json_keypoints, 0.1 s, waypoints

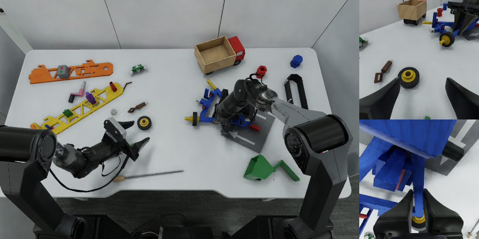R 358 -110 33, 2 30 -95, -100 5 -1, 14. L 299 148 62, 61 -63 -48, -72 -69 -1, 73. Camera 2 -3 847, 40 2 -92, 1 -100 -2
{"right": {"points": [355.3, -146.2, 147.5, 374.8, -111.2, 33.2, 341.0, -109.3, 33.0]}, "left": {"points": [225.9, 223.6, 120.5, 265.3, 115.9, 61.9, 332.7, 180.5, 62.9]}}

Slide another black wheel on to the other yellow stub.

{"right": {"points": [355.1, -146.4, 148.2, 367.4, -110.7, 33.8, 347.4, -109.7, 33.7]}, "left": {"points": [229.1, 230.6, 110.2, 277.1, 126.8, 50.9, 338.6, 197.6, 50.9]}}
